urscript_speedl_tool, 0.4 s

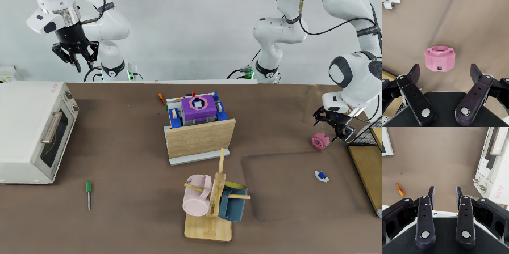R -341 539 625, 0 100 0, -99 0 -14, 36. L 564 797 549, 0 100 4, -58 -3 82, 85. Camera 884, 2 81 58, 100 -2 0

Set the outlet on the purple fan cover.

speedl(in_tool([0.000, 0.000, 0.000, 0.00, 0.00, 0.00]), a=5) # right
rq_move(149) # right
speedl(in_tool([0.000, 0.000, -0.001, 0.00, 0.00, -0.01]), a=5) # left
rq_move(12) # left
